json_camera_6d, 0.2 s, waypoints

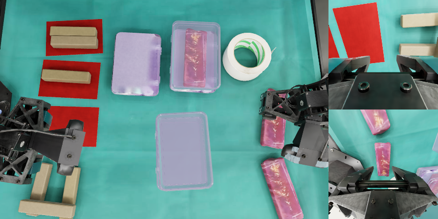R 279 14 643, -2 21 98, -98 -18 2, 64. L -256 71 570, -4 21 98, -15 96 -21, 44. Camera 680, 3 -21 -98
{"right": {"position": [0.279, 0.014, 0.643], "rotation": [-0.183, 0.961, -0.209, -0.983, -0.183, 0.018], "gripper": 0.064}, "left": {"position": [-0.256, 0.071, 0.570], "rotation": [0.988, 0.156, 0.004, -0.152, 0.965, -0.214], "gripper": 0.044}}

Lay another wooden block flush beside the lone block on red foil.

{"right": {"position": [0.279, 0.014, 0.643], "rotation": [-0.183, 0.961, -0.209, -0.983, -0.183, 0.018], "gripper": 0.065}, "left": {"position": [-0.254, 0.114, 0.553], "rotation": [0.984, 0.179, -0.011, -0.177, 0.961, -0.213], "gripper": 0.045}}
